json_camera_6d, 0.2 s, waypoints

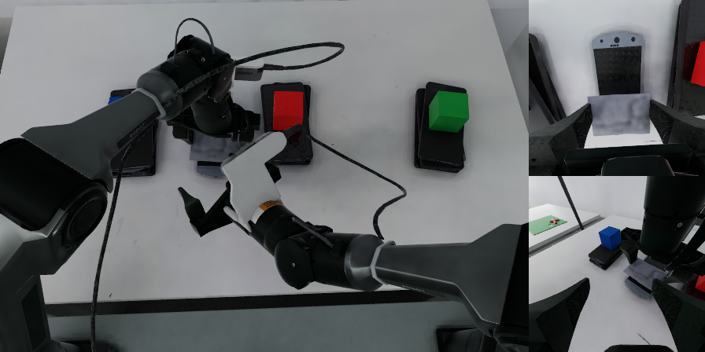R -79 4 679, -61 -41 67, 76 -55 35, 93. L -82 -63 771, -4 35 94, 100 5 2, 82. Camera 728, 1 -40 -92
{"right": {"position": [-0.079, 0.004, 0.679], "rotation": [-0.226, -0.726, -0.650, 0.758, -0.550, 0.351], "gripper": 0.093}, "left": {"position": [-0.082, -0.063, 0.771], "rotation": [0.037, -0.935, 0.354, 0.998, 0.049, 0.024], "gripper": 0.082}}

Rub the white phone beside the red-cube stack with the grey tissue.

{"right": {"position": [-0.052, -0.030, 0.657], "rotation": [-0.164, -0.756, -0.633, 0.773, -0.498, 0.393], "gripper": 0.094}, "left": {"position": [-0.080, -0.079, 0.764], "rotation": [0.012, -0.952, 0.307, 1.000, 0.013, 0.003], "gripper": 0.077}}
